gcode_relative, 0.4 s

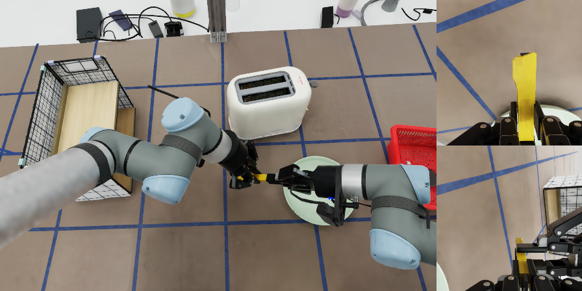R 402 -125 101, 24 83 -49, 14 47 87, 12. L 415 -85 85, -16 -48 -87, 95 -31 0, 20. Camera 173 -23 799, 43 4 -90, -2 -100 -6

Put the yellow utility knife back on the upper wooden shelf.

T1 G91 G1 X-0.1 Y0.1 Z0.0 A0.0 B0.0 C0.0 S50.1
T2 G91 G1 X-0.3 Y0.4 Z0.1 A0.0 B-0.1 C0.0 S0.0
